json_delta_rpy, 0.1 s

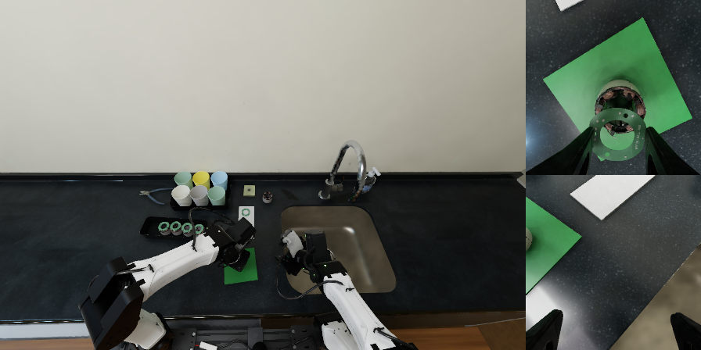R 248 -142 84, 48 51 -72, 72 -70 -1, 74. L 227 29 78, 15 -11 -98, -47 -88 3, 38. Camera -42 -38 849, 66 -3 -75, -2 -100 2

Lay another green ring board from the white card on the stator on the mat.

{"left": {"grip": 0.29}}
